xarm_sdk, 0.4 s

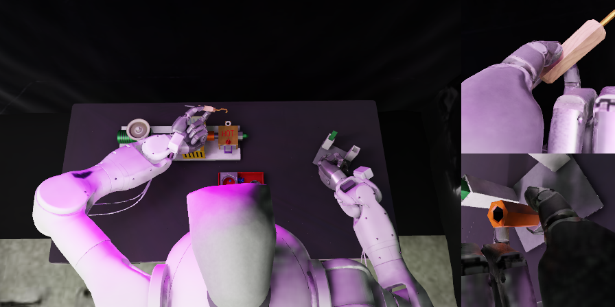R 433 -360 77, 80 -41 -43, -45 -89 2, 33, tips -51 -72 201, -47 -113 199, -28 -77 98, -6 -78 91, 12 -85 82. L 559 83 239, 64 -58 50, -1 -66 -75, 9, tips -42 89 191, -44 109 194, -26 79 99, -6 81 93, 13 86 83. Camera 22 17 1262, 35 -1 -94, -3 -100 0
right.set_servo_cartesian([432.8, -360.4, 77.5, 177.4, -64.5, -24.2])
right.set_gripper_position(295)
right.move_thumb(-50.9, -72.2, 200.8)
right.move_index(-47.5, -113.4, 199.5)
right.move_middle(-28.0, -77.2, 97.9)
right.move_ring(-6.4, -77.6, 91.5)
right.move_little(12.4, -84.5, 81.8)
left.set_servo_cartesian([558.9, 83.4, 239.0, -56.1, -25.6, -148.3])
left.set_gripper_position(82)
left.move_thumb(-41.6, 88.8, 190.9)
left.move_index(-44.4, 109.5, 193.8)
left.move_middle(-26.3, 79.2, 98.8)
left.move_ring(-6.1, 81.5, 93.2)
left.move_little(12.9, 86.5, 83.0)

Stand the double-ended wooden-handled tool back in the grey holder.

right.set_servo_cartesian([418.9, -353.1, 92.8, 177.3, -64.5, -24.1])
right.set_gripper_position(317)
right.move_thumb(-50.8, -72.4, 200.7)
right.move_index(-47.4, -113.2, 199.4)
right.move_little(12.4, -84.6, 81.7)
left.set_servo_cartesian([558.7, 83.2, 239.1, -56.1, -25.6, -148.3])
left.set_gripper_position(0)
left.move_thumb(-41.8, 88.5, 191.1)
left.move_index(-44.2, 108.8, 193.6)
left.move_middle(-26.2, 79.1, 99.0)
left.move_ring(-6.0, 81.4, 93.3)
left.move_little(12.8, 86.6, 83.0)
